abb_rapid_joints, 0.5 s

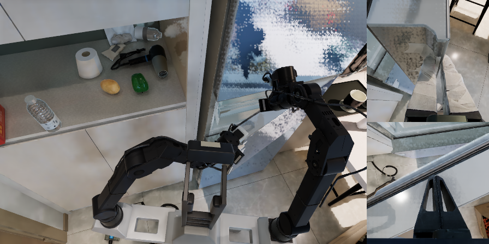R joints 14 105 -104 56 -2 1, 386 -240 412, 49 11 -87, 23 -97 0, 0. L joints -67 119 -75 -17 18 -6, 251 -151 334, 57 -65 -51, -75 -66 0, 9. Camera -172 42 1098, 56 4 -83, 8 -100 1
T_ROB_R: MoveAbsJ [14.3,105.4,-104.1,56.2,-1.6,0.8], vmax, fine, tool0;
T_ROB_R: g_MoveTo 0.0;
T_ROB_L: MoveAbsJ [-67.2,119.0,-74.5,-17.1,18.3,-6.1], vmax, fine, tool0;
T_ROB_L: g_MoveTo 8.9;

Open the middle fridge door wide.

T_ROB_R: MoveAbsJ [13.7,107.5,-93.8,49.8,-1.4,0.8], vmax, fine, tool0;
T_ROB_L: MoveAbsJ [-75.4,124.5,-85.3,-9.6,29.7,-13.0], vmax, fine, tool0;
T_ROB_L: g_MoveTo 40.0;
